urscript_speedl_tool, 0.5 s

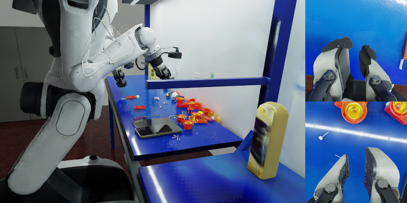R 77 199 949, 48 85 21, 43 -2 -90, 18. L -178 270 1239, 40 92 -2, 56 -26 -79, 8. Camera 324, 0 29 96, 100 -1 0

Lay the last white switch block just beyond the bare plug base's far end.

speedl(in_tool([-0.001, -0.041, 0.007, 0.50, 0.08, -0.75]), a=5) # right
rq_move(184) # right
speedl(in_tool([0.051, -0.072, -0.020, 0.02, 0.02, -0.04]), a=5) # left
rq_move(238) # left
